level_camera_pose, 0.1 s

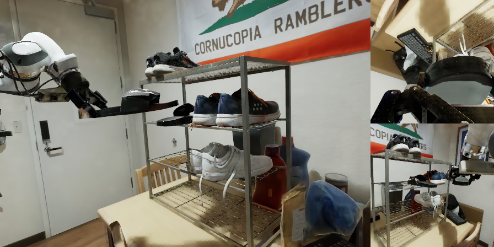R -276 34 700, 62 78 -10, 14 1 99, 81. Camera 524, -1 12 99, 100 7 0
R431509425562578490514501599081

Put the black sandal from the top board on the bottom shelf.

R425518429561578486520502598042
